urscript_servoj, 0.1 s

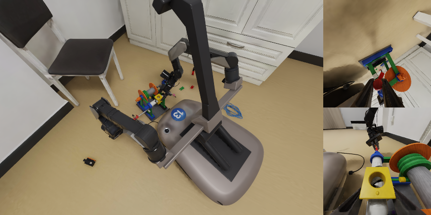R joints 30 149 -59 -52 28 -56, 277 -10 195, 6 76 -65, 100 -7 0, 44. L joints 11 161 -64 -46 -70 -66, 295 260 147, 20 -88 -43, 86 -5 50, 16. Camera -182 429 1061, 38 -38 -85, -71 -71 0
servoj([0.5257, 2.6005, -1.0264, -0.9141, 0.4957, -0.9740]) # right
rq_move(138) # right
servoj([0.1991, 2.8125, -1.1133, -0.7956, -1.2158, -1.1602]) # left
rq_move(213) # left

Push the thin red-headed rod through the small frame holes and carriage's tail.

rq_move(255) # right
servoj([0.1884, 2.8183, -1.0998, -0.8364, -1.2098, -1.1822]) # left
rq_move(255) # left
